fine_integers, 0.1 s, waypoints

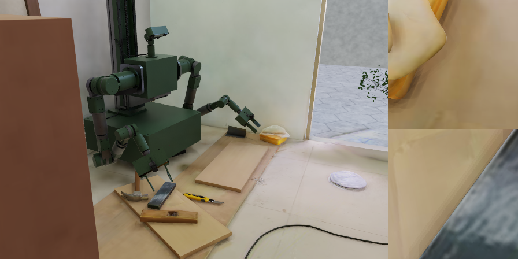R 396 -415 115, 58 -3 -81, -53 -77 -35, 86. L 438 518 118, 73 21 -64, 20 -98 -10, 86. Camera 1295 -1476 885, -53 78 -34, 83 56 0
39569,-41514,11493,-26604,9731,-8644,8577,43830,51831,11780,-26941,-2075,-12286,8576

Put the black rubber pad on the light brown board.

39462,-41744,11394,-26604,9752,-8619,8577,40132,54086,12361,-27873,-2712,-9895,8575
